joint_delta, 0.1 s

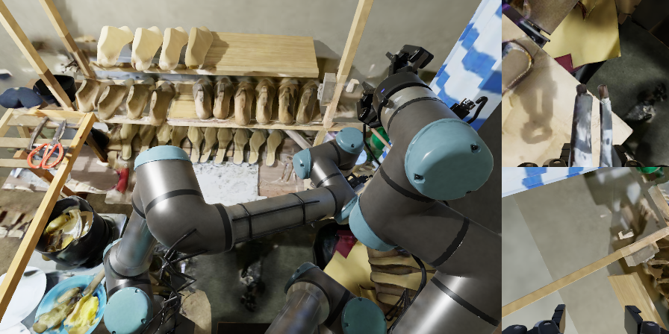R joints 54 -136 100 -121 -61 -75, 372 -252 689, 93 -8 -35, -28 47 -84, 59. L joints 25 -59 77 -109 -90 -103, 410 -273 141, 1 -1 -100, -61 80 -1, 43. Camera -91 -33 1047, 56 4 -83, 4 -100 -1

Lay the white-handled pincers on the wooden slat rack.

R500500500500500500501 L496442547519507523460
